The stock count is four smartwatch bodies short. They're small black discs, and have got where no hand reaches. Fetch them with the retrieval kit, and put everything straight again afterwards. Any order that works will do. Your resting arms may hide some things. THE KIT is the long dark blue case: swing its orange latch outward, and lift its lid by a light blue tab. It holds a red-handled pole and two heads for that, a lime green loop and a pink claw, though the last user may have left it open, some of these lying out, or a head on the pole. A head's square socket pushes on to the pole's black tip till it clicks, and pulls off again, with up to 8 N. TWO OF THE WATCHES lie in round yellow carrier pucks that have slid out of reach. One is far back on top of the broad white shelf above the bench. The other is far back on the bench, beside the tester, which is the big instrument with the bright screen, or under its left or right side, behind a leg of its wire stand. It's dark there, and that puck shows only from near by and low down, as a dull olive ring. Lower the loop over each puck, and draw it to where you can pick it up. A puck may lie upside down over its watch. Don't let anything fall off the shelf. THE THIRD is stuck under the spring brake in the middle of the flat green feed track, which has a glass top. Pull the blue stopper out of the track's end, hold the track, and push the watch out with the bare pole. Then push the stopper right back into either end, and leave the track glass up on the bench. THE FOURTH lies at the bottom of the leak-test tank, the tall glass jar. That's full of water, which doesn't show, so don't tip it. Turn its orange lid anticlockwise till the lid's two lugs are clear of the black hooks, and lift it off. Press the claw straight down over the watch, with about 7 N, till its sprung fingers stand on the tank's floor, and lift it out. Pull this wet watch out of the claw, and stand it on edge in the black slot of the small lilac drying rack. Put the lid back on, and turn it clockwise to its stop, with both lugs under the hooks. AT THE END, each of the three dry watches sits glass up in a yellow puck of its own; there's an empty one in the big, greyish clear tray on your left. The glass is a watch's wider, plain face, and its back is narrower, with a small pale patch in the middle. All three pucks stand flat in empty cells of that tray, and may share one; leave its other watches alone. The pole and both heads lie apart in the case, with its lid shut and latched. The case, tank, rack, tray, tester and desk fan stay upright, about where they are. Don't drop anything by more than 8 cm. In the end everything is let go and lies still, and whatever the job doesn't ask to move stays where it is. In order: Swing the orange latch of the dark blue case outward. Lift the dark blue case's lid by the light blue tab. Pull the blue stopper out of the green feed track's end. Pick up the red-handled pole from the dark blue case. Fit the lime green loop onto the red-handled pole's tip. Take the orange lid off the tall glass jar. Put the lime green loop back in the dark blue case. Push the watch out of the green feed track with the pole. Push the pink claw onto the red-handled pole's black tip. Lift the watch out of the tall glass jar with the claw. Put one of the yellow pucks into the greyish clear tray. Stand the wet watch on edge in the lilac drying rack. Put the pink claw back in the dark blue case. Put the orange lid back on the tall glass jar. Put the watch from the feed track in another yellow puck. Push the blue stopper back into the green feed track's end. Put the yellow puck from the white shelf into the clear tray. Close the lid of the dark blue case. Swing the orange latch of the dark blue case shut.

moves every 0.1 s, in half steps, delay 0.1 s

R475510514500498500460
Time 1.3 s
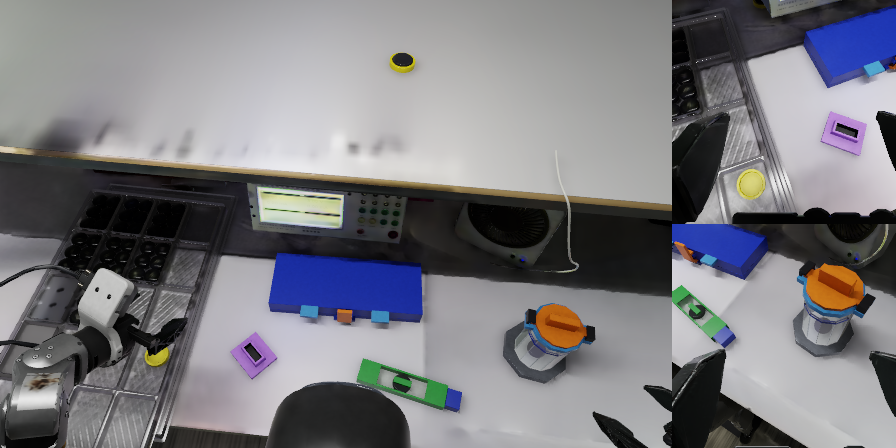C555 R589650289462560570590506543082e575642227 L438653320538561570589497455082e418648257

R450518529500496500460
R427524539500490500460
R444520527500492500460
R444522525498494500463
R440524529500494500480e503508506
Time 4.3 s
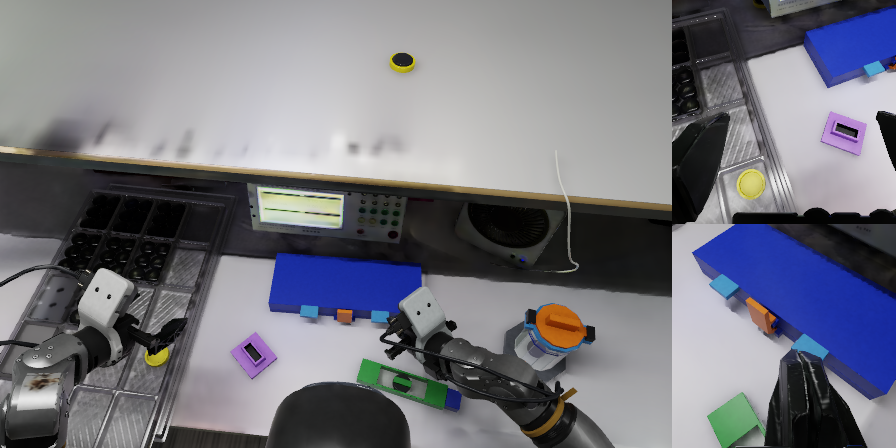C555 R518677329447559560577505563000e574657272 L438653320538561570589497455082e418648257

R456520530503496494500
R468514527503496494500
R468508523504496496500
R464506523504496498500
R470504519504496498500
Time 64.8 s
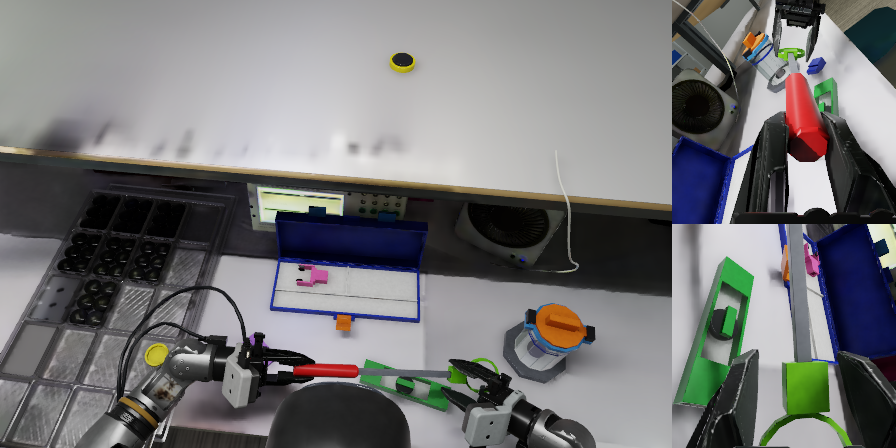C555 R544678304434545560515429569044e568667232 L490671304599515498489563423018e423662267

R541466466502502502500 L487504513
R547466488501520514526 L461496508497482488490
R551468508500536526526 L434488502496464478490
R554470523499548534514 L410476500500450472490
R557474527497552538500 L402462507507444469490
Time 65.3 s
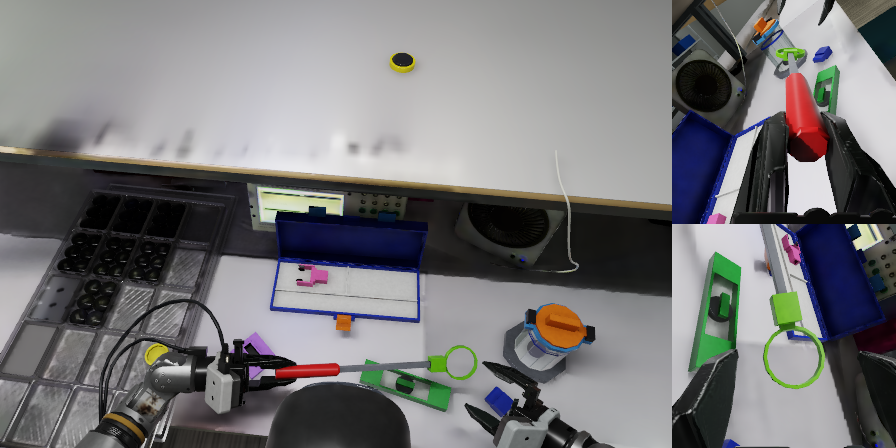C555 R554673302440537571535433565069e567664227 L480673303599508514507558419018e422661259

R555472529497554538500 L396462507509442469490
R555474529497554538500 L392466508507442469490
R555474527497556538500 L386472508507440467490
R555476527497556538500 L382480507507440469490e521518442
R554476525496554541500 L380494505505440469490e526528450
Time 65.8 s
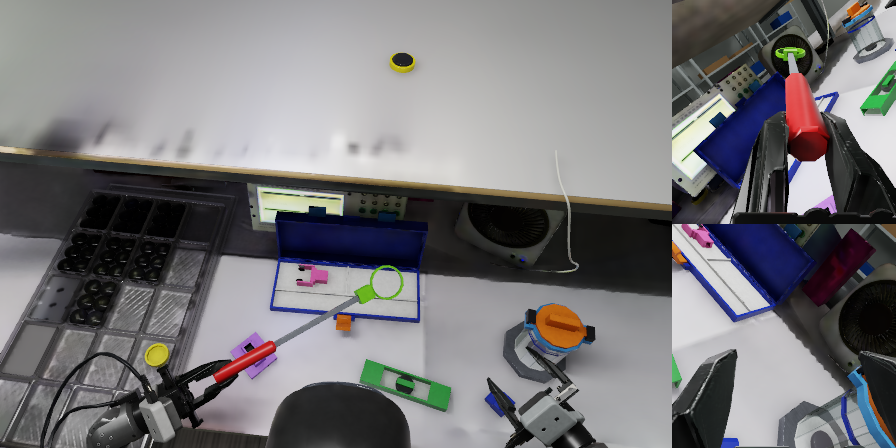C555 R565668308465525590576451543069e565665224 L458667304583486554553554434018e422658244

R554476525496554541500 L382502503501442470490
R554478523496554541500 L399508497489444471490
R554478525495554539500 L415510488481446470490
R554480523495554539500 L438506481471450470490
R552482523493554539500 L454500482467454471490
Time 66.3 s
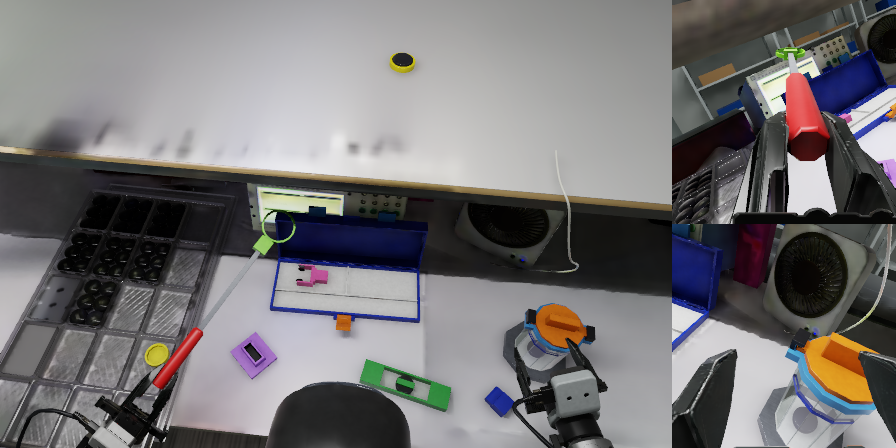C555 R577664313498522598598479507069e565666227 L437668303549477584585534460018e427658233

R552484521493554539500 L473502486461458471490
R552486519491552539500 L483506493459462473490e520436454
R533496509492534525500 L490528527456472476490e501454488
R514504501493514511500 L497548556452482480490
R508504497496504502500 L503566580457496488490
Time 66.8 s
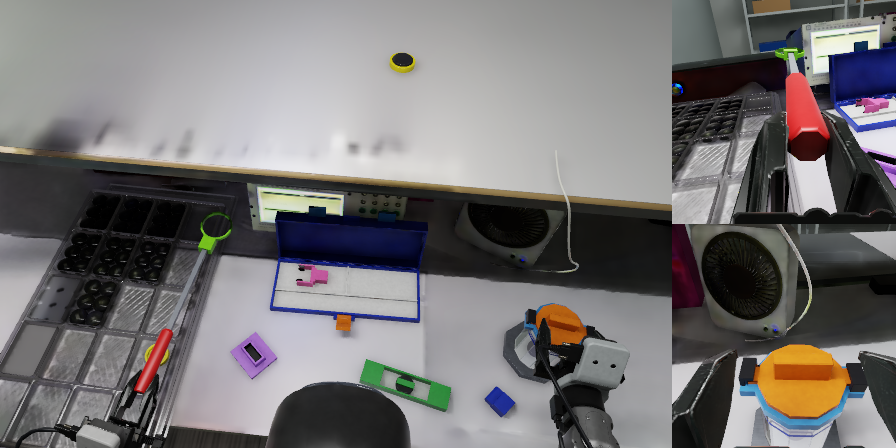C555 R585661317522528593597501477069e569669236 L434671306524499597597506476018e428649228

R506498499 L502572586463502493490
R506496499 L503566574480502498490
R506494499 L497570554484496499490
R504496500 L502564542492496499490
L506564542492498501490
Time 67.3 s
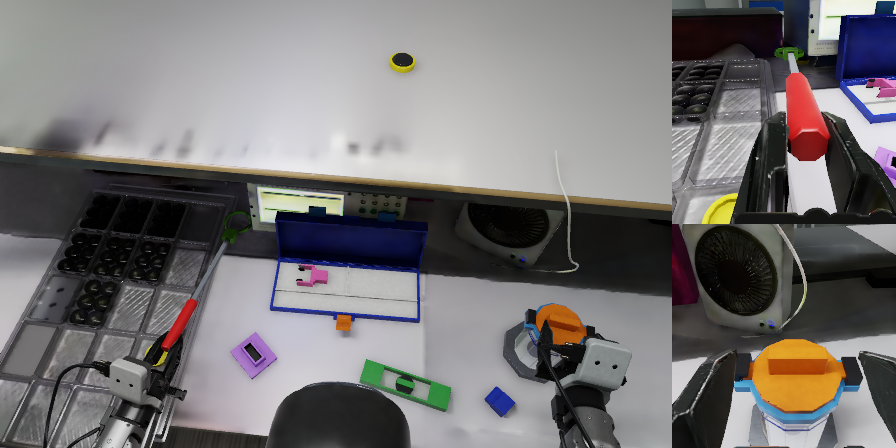C555 R586661317523529593597501476069e569669236 L436681323525509596597499475018e422654241

L504550522492500503490
L500536502490498503490
L497520492494500503490
L499510494
L500508496
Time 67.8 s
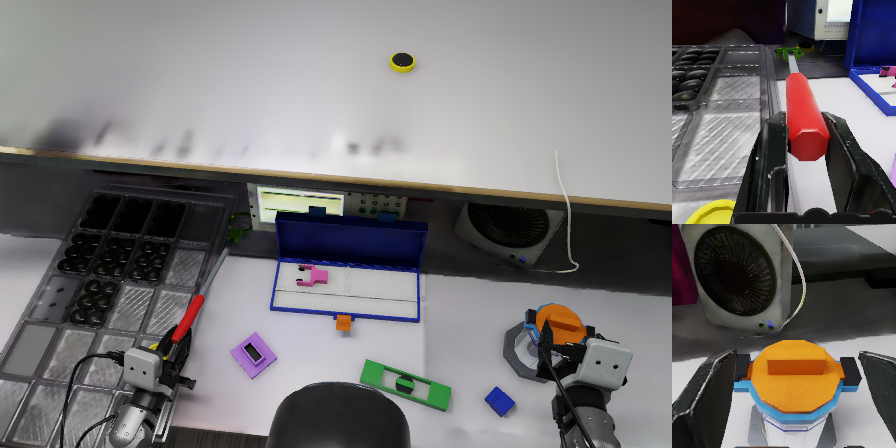C555 R586661317523529593597501476069e569669236 L436686327524511596597498476018e422659244

L502506496
L500504498
L500502498
hold
hold
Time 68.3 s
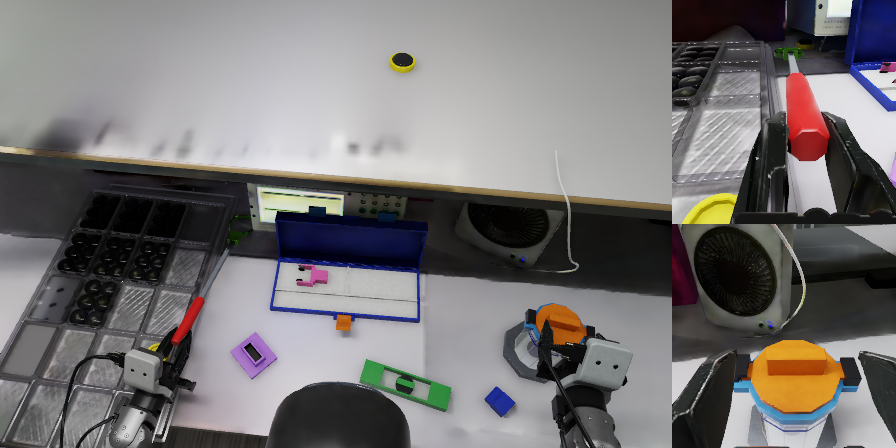C555 R586661317523528593597501476069e569669236 L436687326524512596597499476018e422660245

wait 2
L509496513
L518492526500498500490
L516494525
L518496522
L518498522500498502490
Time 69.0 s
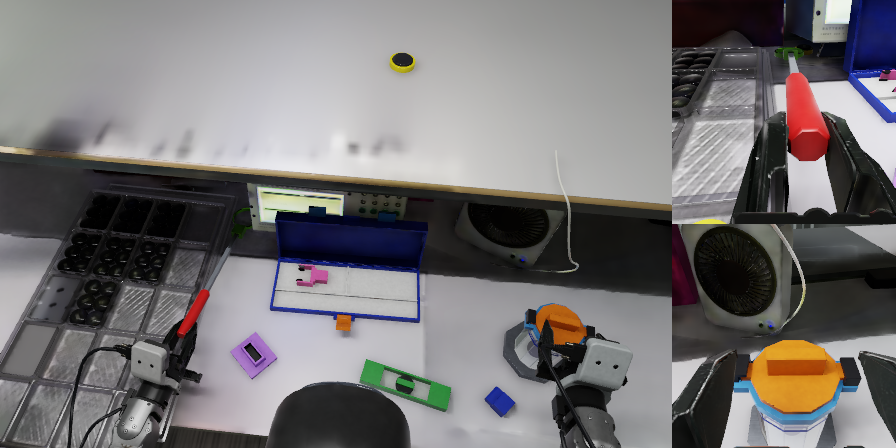C555 R586661317523528593597501476069e569669236 L438686330523511597597498477018e422661247

L522496524
L515498515
L513500511
L513500513
L515498515
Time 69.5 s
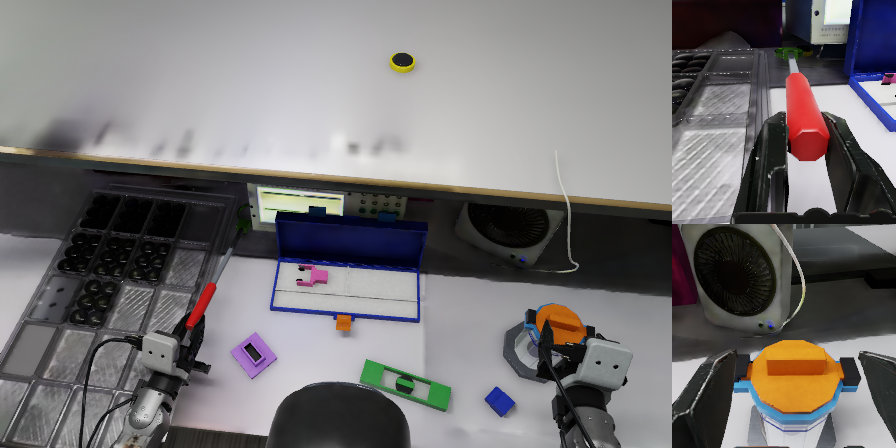C555 R586661317523528593597501476069e569669236 L442686334523511597597499477018e422662249

L513498515502500500490
L513498513
L513498513
L507500507
L504498504
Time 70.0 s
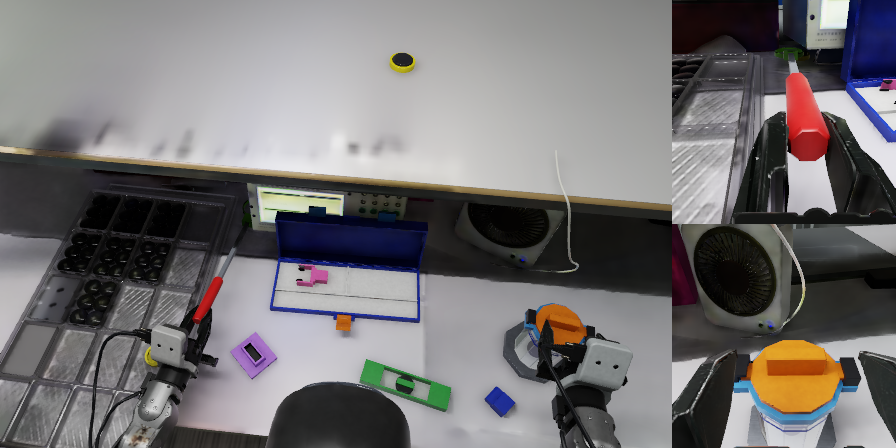C555 R586661317523528593597501476069e569669236 L444686336523510597597499477018e423664251

L502496502
L502496502
L502496502
L502496502
L502496502
L502496502
L500496502
hold
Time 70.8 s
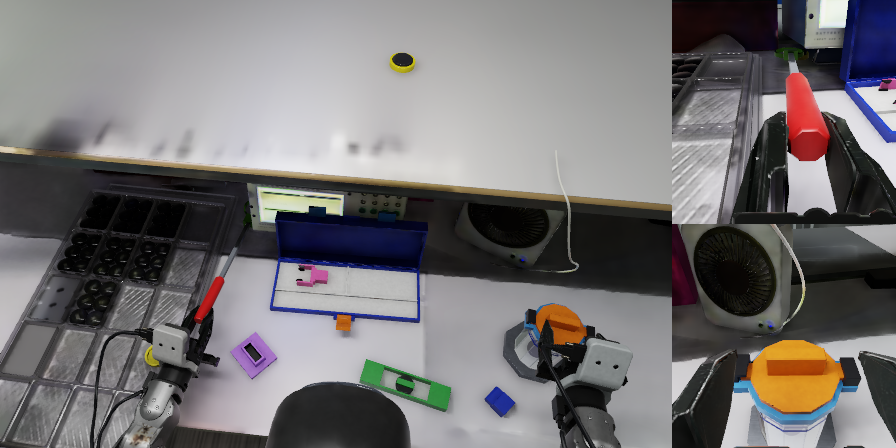C555 R586661317523528593597501476069e569669236 L444686336523511597597499477018e423665252

hold
L515498511
L530500519502498500490
L540506525
L540514523498498498490
L536512525
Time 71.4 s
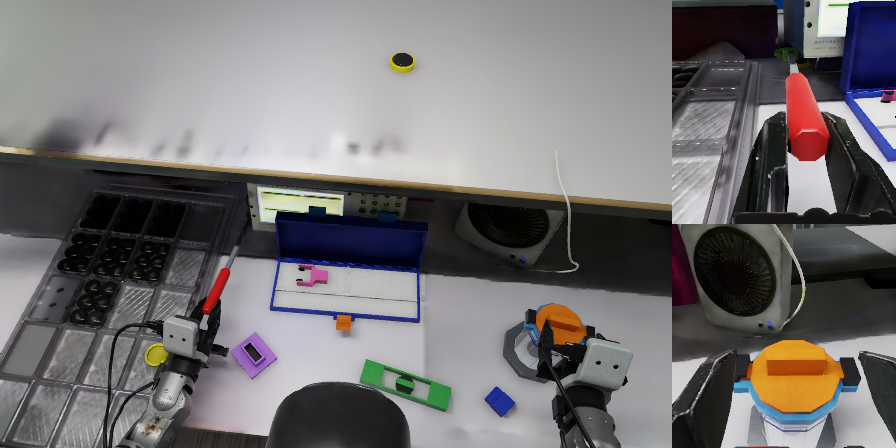C555 R586661317523528593597501476069e569669236 L448685341519509598598500481018e424667255

L533510527
L526510516498506500490
L523512508496508500490
L522512504496508498490
L522516504494508499490
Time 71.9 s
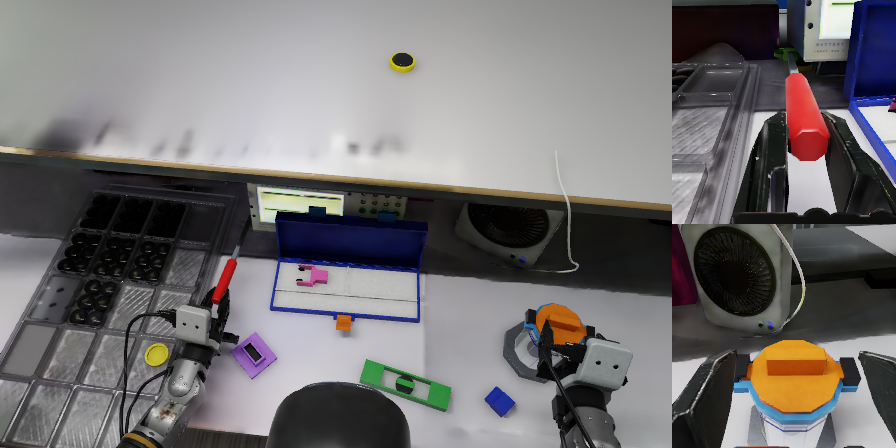C555 R586661317523528593597501476069e569669236 L450686345517509598599500483018e426670259

L522520502492508499490
L519518492494508499490
L517516484496508498490
L501506488
L499504488
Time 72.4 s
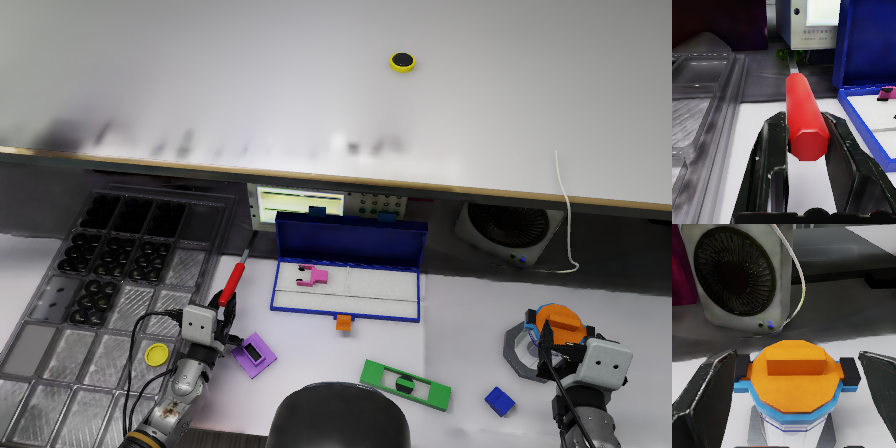C555 R586661317523528593597501476069e569669236 L452689344521513597598500479018e426670259

L497500490
L495502490
L493502493
L495502494
L496502496
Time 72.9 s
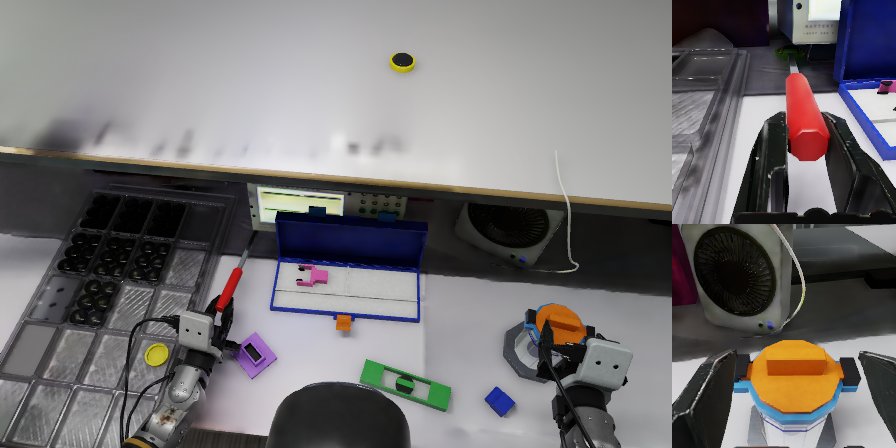C555 R586661317523528593597501476069e569669236 L451690342521512597598499479018e426670257

hold
hold
hold
L488500497498502500490
L475498494
L463496493498504500490
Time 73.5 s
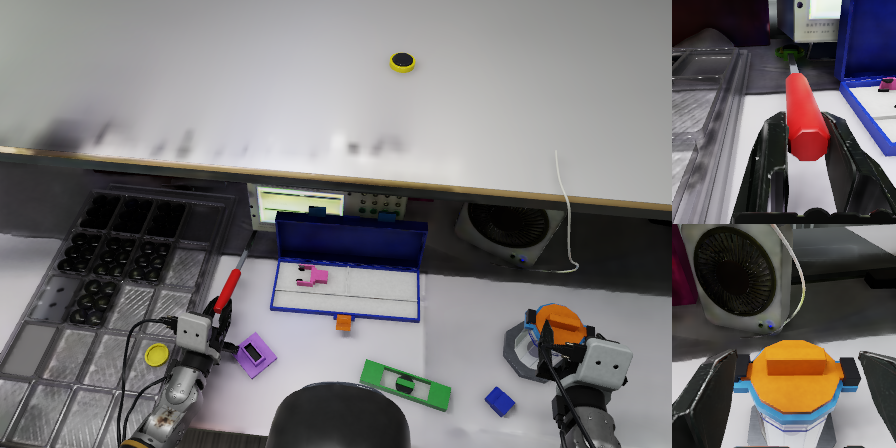C555 R586661317523528593597501476069e569669236 L449689342522513597597501478018e425669257

L459496494
L459496492498502498490
L461496489
L460494479498502498490
L461496471498504498490
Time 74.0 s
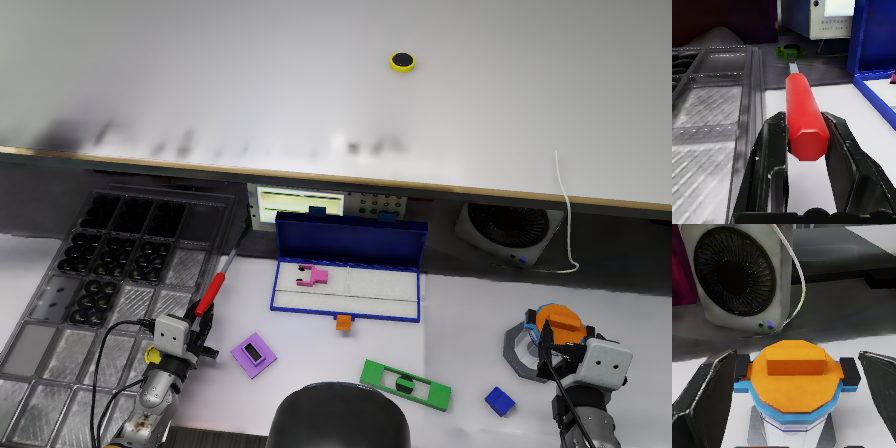C555 R586661317523528593597501476069e569669236 L442689339525514596597500475018e423665253

L462494461
L466494457498502498490
L472494452498502498490
L477494450496502498490
L483496447
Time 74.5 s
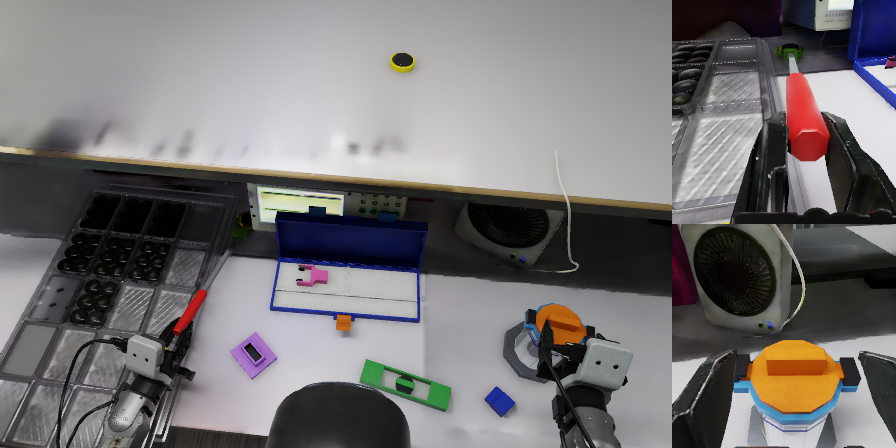C555 R586661317523528593597501476069e569669236 L435688328528515595596500472018e422659247

L489494447498502498490
L495498444
L497502442e514492453
L501502444e518496452
L505504443
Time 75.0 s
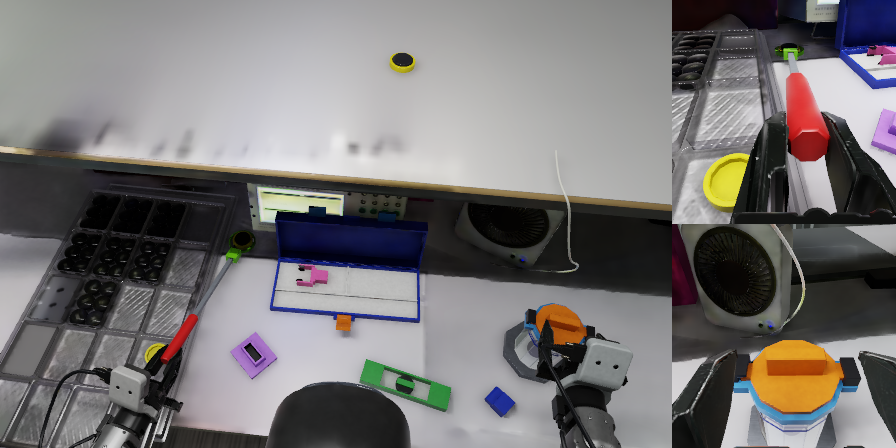C555 R586661317523528593597501476069e569669236 L434687316528516595596499472018e423654238

L507504447
L507506447
L506506451
L506506453
L504506455
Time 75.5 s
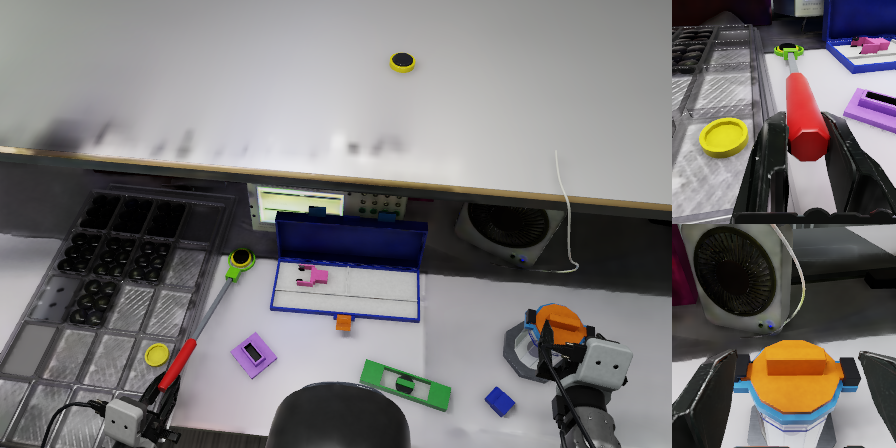C555 R586661317523528593597501476069e569669236 L435688306529516594596500471018e427653231

L504508455
L504508457
L504510459
L501512468
L501512472
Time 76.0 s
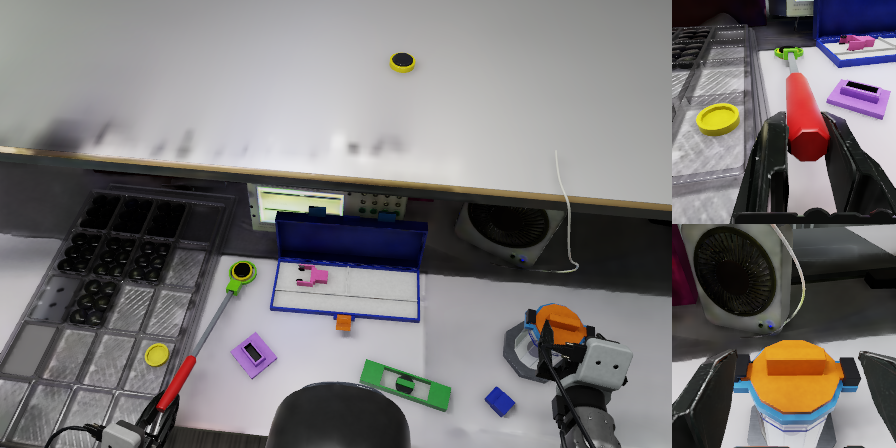C555 R586661317523528593597501476069e569669236 L436688299529514594595500470018e429652226

L500512472
L499512470494498499490
L500512472494498499490
L500510480494498499490
L499510484496496496490
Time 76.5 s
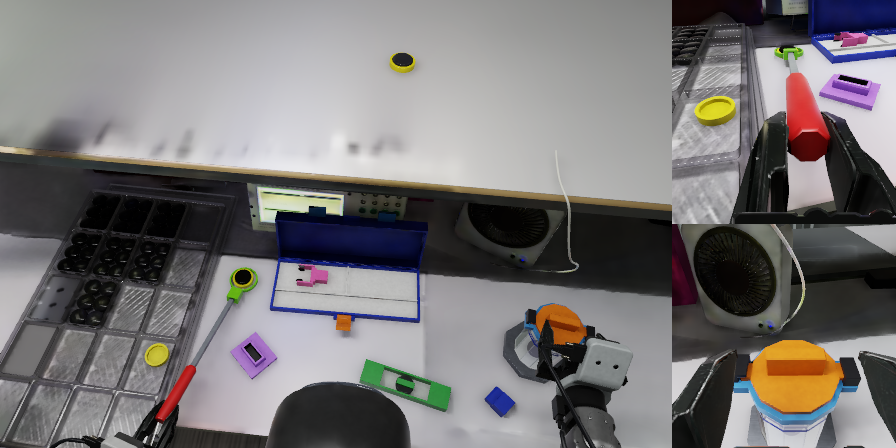C555 R586661317523528593597501476069e569669236 L437688296530514594595501469018e431651225

L497508492494496497490e507500491
L496504498496496496490
L496504498494496499490
L498504496
L497506494
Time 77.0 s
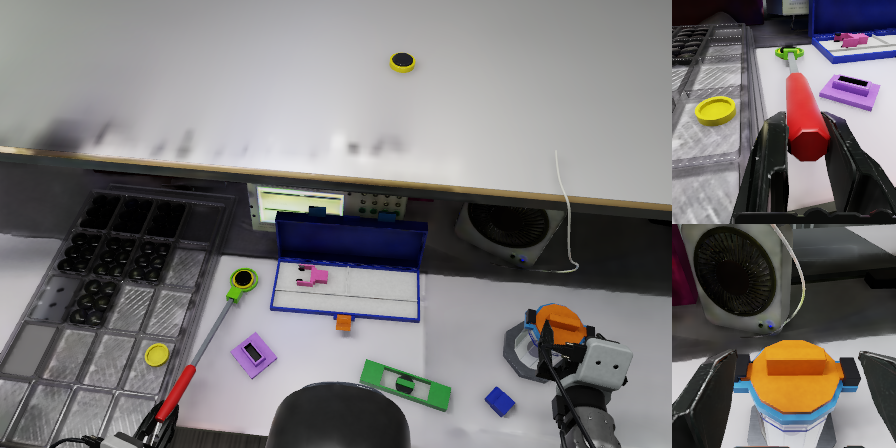C555 R586661317523528593597501476069e569669236 L437687296530515594595501470018e431651224

L497508492
L497510492
L497508492
L497508494
L499506494
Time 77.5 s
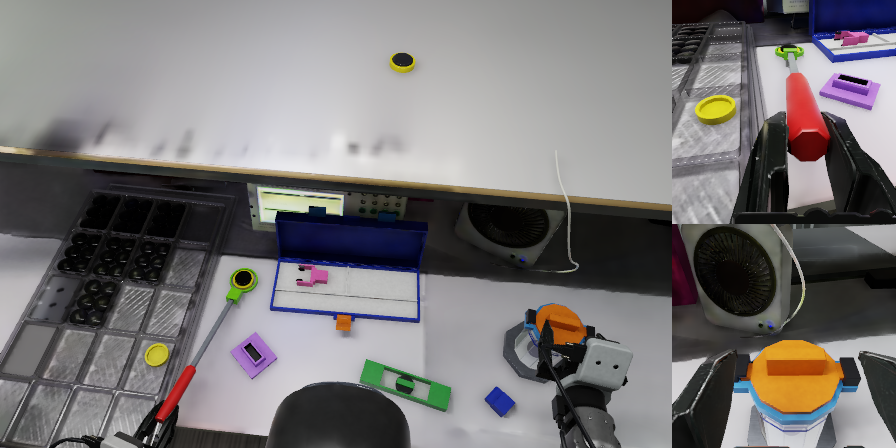C555 R586661317523528593597501476069e569669236 L437688296530516594595500470018e431651224

L500504496
L500504498
L500504498
L500504498
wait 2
L500492500504500498490
L498482502508500497490
L498472504512500497490
L497462506516500497490
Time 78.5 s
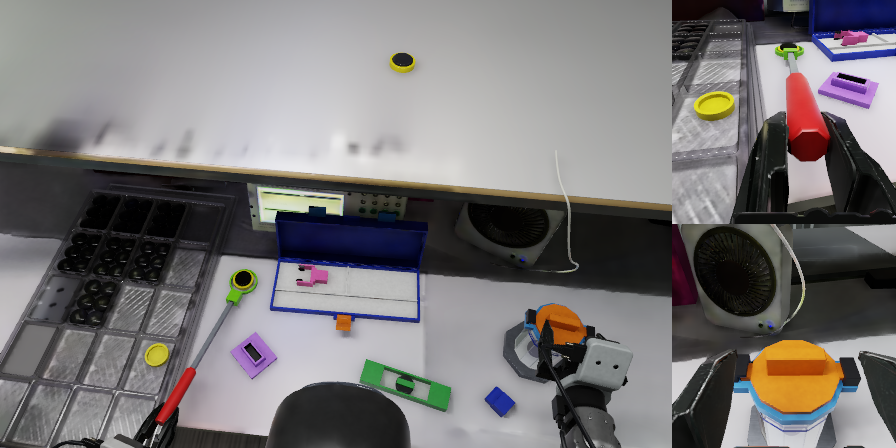C555 R586661317523528593597501476069e569669236 L437687295529515594596498470018e431651224

L499454508520500496490
L497456508520500496490
L526458502519518490490
L556458495517538484490
L581458491516554478490
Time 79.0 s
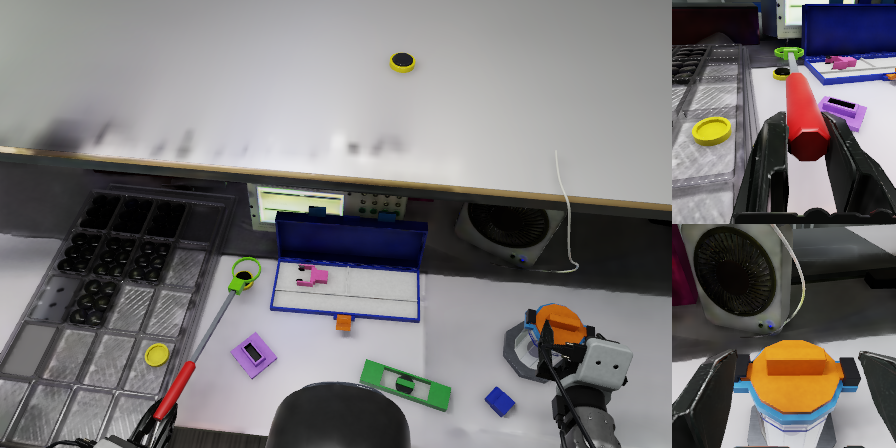C555 R586661317523528593597501476069e569669236 L441681295539504592592496461018e431651224

L589460486516558476490
L587462486516558474490
L587462484516560474490
L585464484516560474490e487530529
L583464485516560474490e489536533
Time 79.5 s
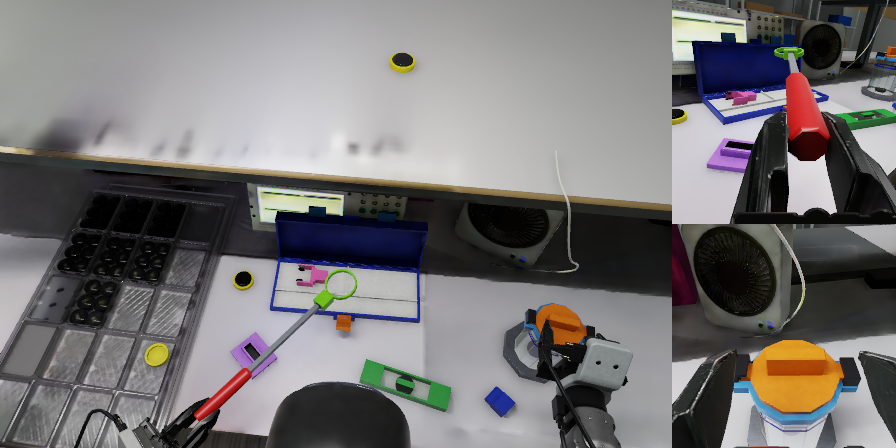C555 R586661317523528593597501476069e569669236 L460674292575486565564488424018e427654231

L581462487516558474490
L579460487518560474490
L577456489520558472490
L574454491522558472490
L568448496525554470490
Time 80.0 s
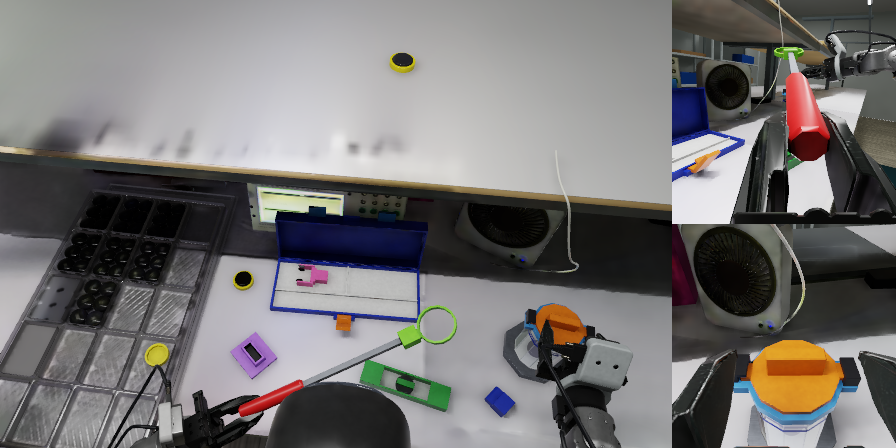C555 R586661317523528593597501476069e569669236 L476666290590464524523492403018e426664242

L560442503529550469490
L536430521537530465490
L513426537543516464490
L485414560543496464490
L472406571543484468490
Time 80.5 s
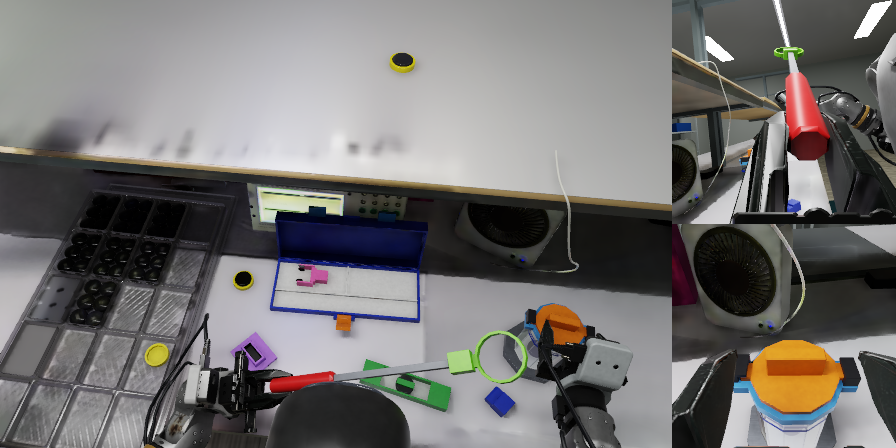C555 R586661317523528593597501476069e569669236 L484652296580441490502519402018e430675260

L473392577534476477490
L481382580528476481490
L497378577517480492490
L505376576510482499490
L517378573501484508490
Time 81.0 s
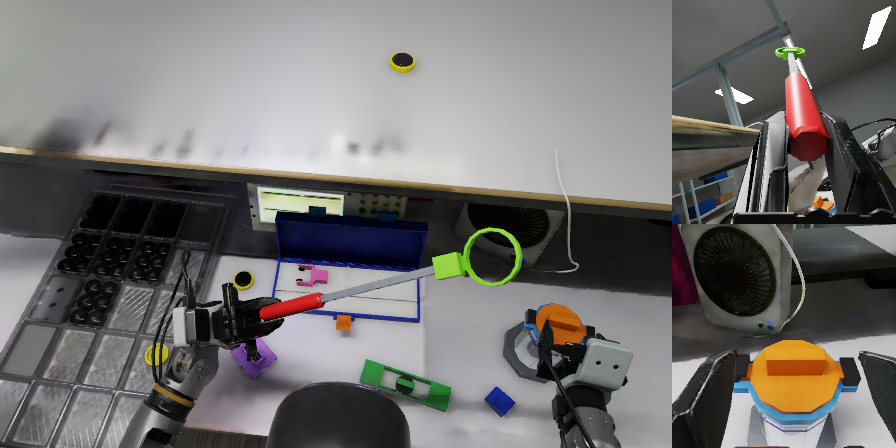C555 R586661317523528593597501476069e569669236 L483629313576436490518535408018e433672278

L520374570495484510490e505434576
L519376573487482517490e502422566
L513380575482478522490
L491388579478468528490
L475396581474460528490
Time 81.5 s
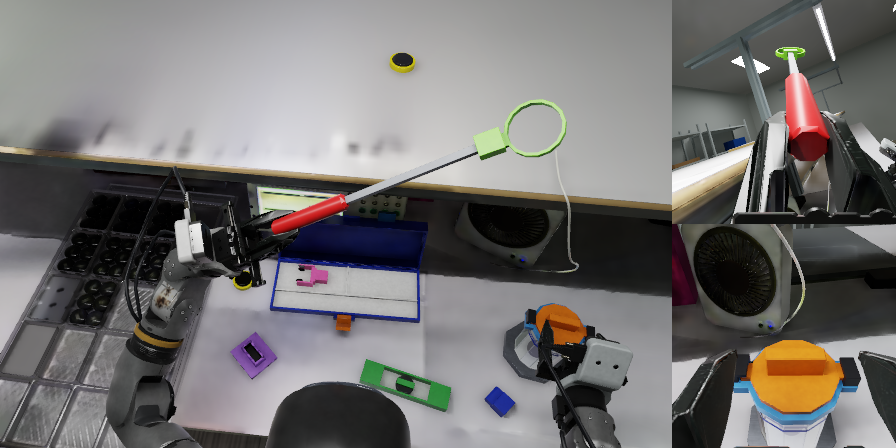C555 R586661317523528593597501476069e569669236 L487605330586449508526530408018e433654291

L455416576471454531490
L444430569471452531490
L433452564473450531490
L427458559477448532490
L429472555479452530490
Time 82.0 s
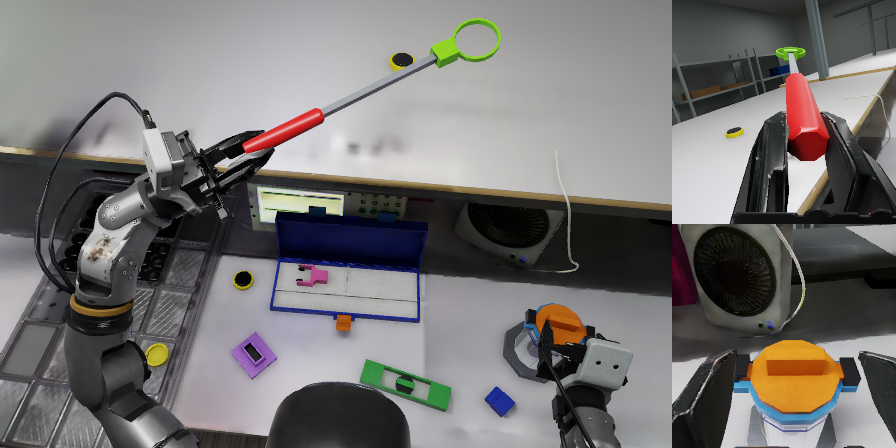C555 R586661317523528593597501476069e569669236 L477592344586479546550521416018e432633292

L433486556477454530490
L466500551480468526490
L502504544486480521490
L528510540489490517490
L541506534491496515490
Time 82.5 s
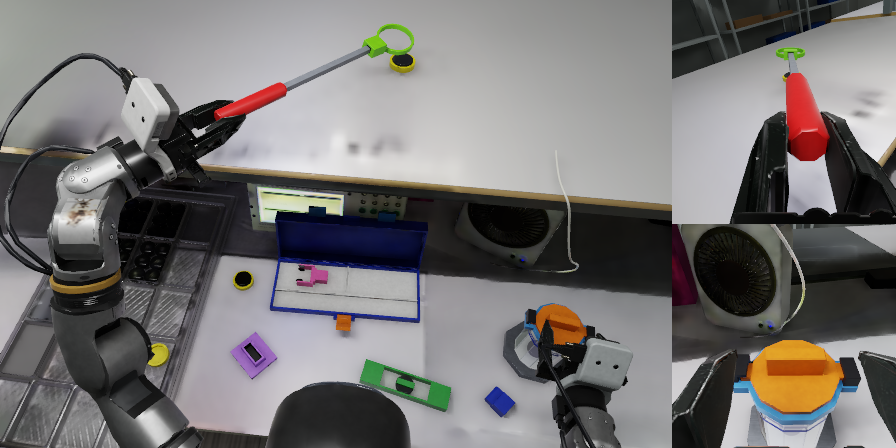C555 R586661317523528593597501476069e569669236 L472594356575504566564519426018e438622293

L528494518499498508490
L508482503
L499470490510500499490
L501470490510500499490
L503468488510502499490
